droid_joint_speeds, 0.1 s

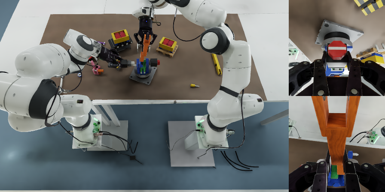R joints 7 48 44 -62 18 60 -130, 348 21 237, -88 2 -48, -5 99 13, 23. L joints -2 -31 -20 -160 -70 123 -63, 331 168 133, 3 -71 -70, 100 4 0, 39. Camera -294 6 982, 42 2 -91, 1 -100 -2

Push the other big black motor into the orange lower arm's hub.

[0.00, 0.00, 0.00, 0.00, 0.00, 0.00, 0.00, 1.00, 0.00, 0.00, 0.00, 0.00, 0.00, 0.00, 0.00, 1.00]
